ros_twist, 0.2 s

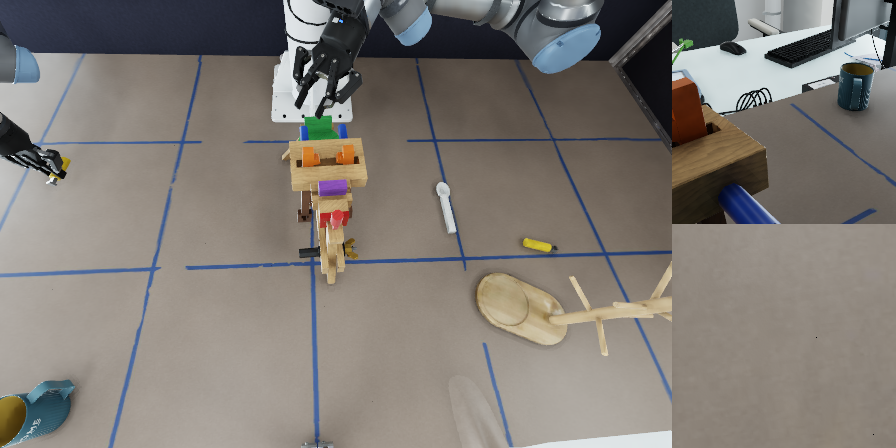R 341 -671 54, 0 0 -100, -13 -99 0, 22. L 380 -1 304, 72 -48 -49, -55 -84 2, 42. Camera 807 5 703, -41 7 -91, 6 100 5

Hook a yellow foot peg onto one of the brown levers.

right_twist: {linear: {x: 0.102, y: 0.138, z: 0.033}, angular: {x: 0.17, y: -0.28, z: -0.01}}
right_gripper: {position: 0.000}
left_twist: {linear: {x: 0.000, y: 0.000, z: 0.000}, angular: {x: 0.00, y: 0.00, z: 0.00}}
left_gripper: {position: 0.042}
